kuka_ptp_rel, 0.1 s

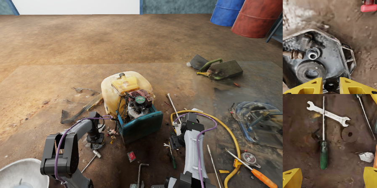R joints -22 70 57 -70 -3 -27, 199 -280 393, 14 1 -99, 9 -100 0, 58. L joints 0 98 58 -51 0 10, 279 210 288, -1 0 -100, -17 -99 0, 14. Camera -84 -48 1106, 70 -4 -72, -5 -100 1

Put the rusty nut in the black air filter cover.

R: GRIP(58.3)
L: PTP_REL {A1 -0.30, A2 0.34, A3 -0.40, A4 0.75, A5 0.00, A6 -0.31}
L: GRIP(0.0)
